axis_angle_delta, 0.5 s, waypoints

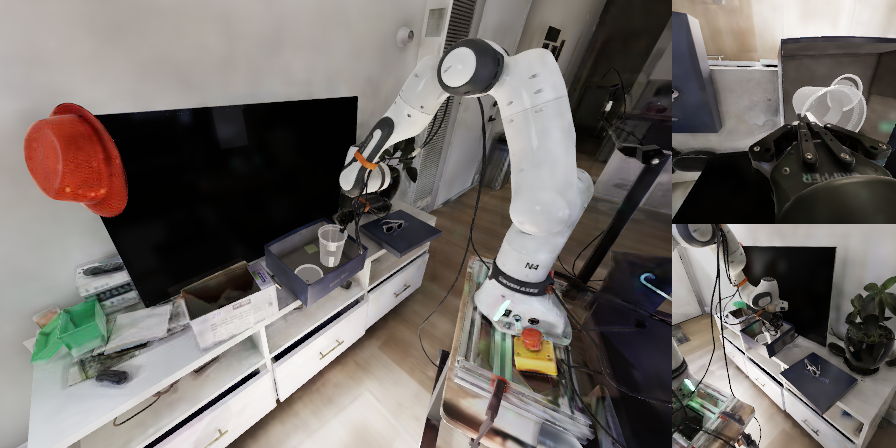R 568 -117 153, 13 8 -99, 29 95 11, 3. Camera 147 682 742, 42 -74 -53, -86 -51 3

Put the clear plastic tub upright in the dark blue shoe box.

position: 0.1 0.0 0.1; rotation: 0.11 -0.74 0.66 1.3; gripper: 0.0
